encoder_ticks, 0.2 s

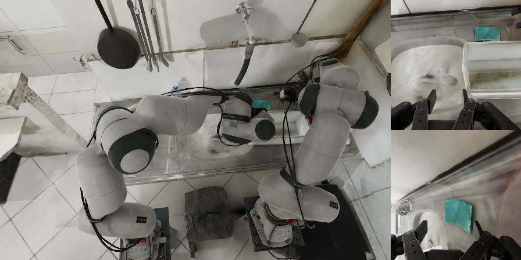R joints -26 41 -10 -97 59 109 -57, 603 -499 90, 28 70 -66, -10 -66 -74, 81. L joints -11 25 -56 -117 63 131 -98, 358 -232 198, 46 -6 -89, -13 -99 0, 50. Camera -104 36 1135, 47 -3 -88, -11 -99 -2
1757,2515,1929,939,2715,3284,1403,81,1928,2336,1413,715,2764,3539,934,50

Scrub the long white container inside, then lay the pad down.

1828,2400,1884,893,2609,3339,1500,80,1928,2336,1413,715,2765,3539,934,50
